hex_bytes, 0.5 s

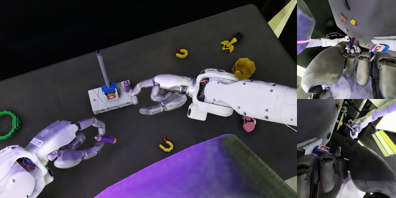R -25 663 251, -82 12 -56, 50 -31 -80, 23, tips -29 -80 199, -24 -108 196, -14 -76 99, 6 -79 90, 22 -88 79. L -113 643 158, 78 62 7, -5 -6 100, 13, tips -41 85 193, -38 105 192, -18 73 100, 1 74 93, 22 80 85. Camera 789, 0 93 38, 100 0 0

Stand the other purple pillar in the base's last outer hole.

800800800800800800BA880080080080080080080080080080080080080080080094CC30645809CAD8EDFFF800800800800800800800800800800800800800800800
